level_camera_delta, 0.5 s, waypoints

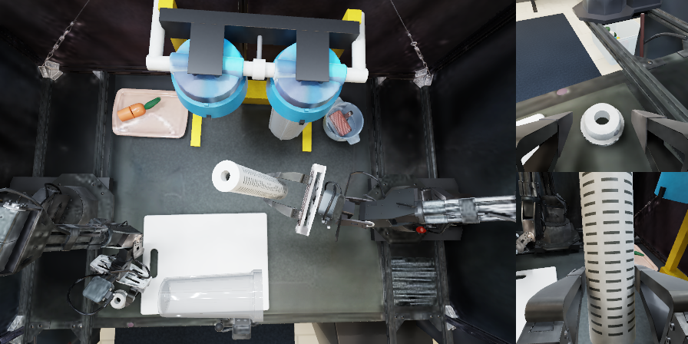R 55 608 54, -96 7 26, 26 -11 96, 48. L -342 822 -233, -33 50 -80, -92 2 39, 60. Camera 856, 5 99 14, 100 -5 0

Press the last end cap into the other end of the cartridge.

R500500500500500500482 L496518491500500501501
